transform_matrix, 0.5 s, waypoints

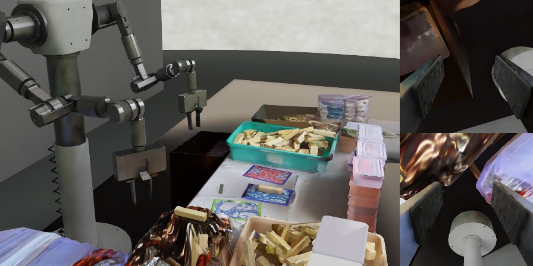R 636 -477 202, 1 1 -100, -65 -76 -2, 47. L 490 366 163, 7 -3 -100, -36 -93 0, 49. Base. Camera 1282 -1635 910, -33 88 -34, 93 36 0
right matrix: 0.762 -0.648 0.010 0.636 -0.648 -0.762 0.013 -0.477 0.000 -0.016 -1.000 0.202; gripper: 0.047
left matrix: 0.931 -0.358 0.074 0.490 -0.357 -0.934 -0.031 0.366 0.080 0.002 -0.997 0.163; gripper: 0.049
base: 0.000 0.000 0.000

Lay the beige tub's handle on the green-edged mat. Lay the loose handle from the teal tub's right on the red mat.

right matrix: 0.762 -0.648 0.010 0.636 -0.648 -0.762 0.013 -0.477 0.000 -0.016 -1.000 0.203; gripper: 0.046
left matrix: 0.931 -0.357 0.075 0.490 -0.355 -0.934 -0.031 0.366 0.081 0.002 -0.997 0.163
base: 0.023 0.001 0.000
